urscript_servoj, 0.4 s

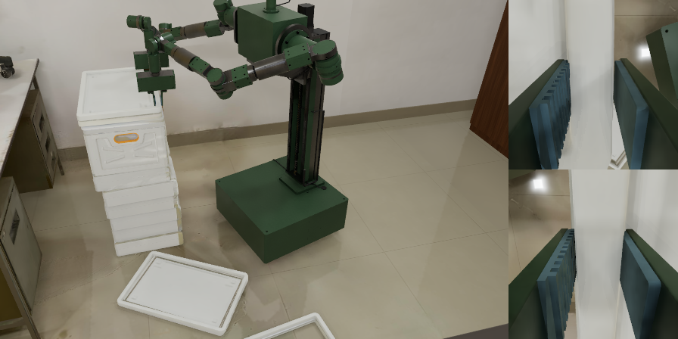R joints 156 -41 -128 -107 82 124 -26, 463 -420 802, 3 0 -100, 96 -28 2, 23. L joints -157 -121 163 -50 -63 85 30, 528 -198 808, -5 -24 -97, -96 28 -2, 23. Torso joints 570. Base. Head -9 49. Camera 1102 1532 1666, -43 -70 -56, -85 52 0
servoj([2.7277, -0.7140, -2.2409, -1.8664, 1.4286, 2.1726, -0.4486]) # right
rq_move(187) # right
servoj([-2.7390, -2.1154, 2.8519, -0.8801, -1.0939, 1.4837, 0.5265]) # left
rq_move(187) # left
set_torso([0.570])
set_base([0.000, 0.000, 0.0000])
set_head([-0.1492, 0.8520])

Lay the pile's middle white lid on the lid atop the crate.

servoj([2.7183, -0.7108, -2.2487, -1.8678, 1.4214, 2.1594, -0.4505]) # right
rq_move(255) # right
servoj([-2.7297, -2.1143, 2.8577, -0.8778, -1.0901, 1.4767, 0.5304]) # left
rq_move(255) # left
set_base([0.000, 0.000, -0.0004])
set_head([-0.1475, 0.8490])
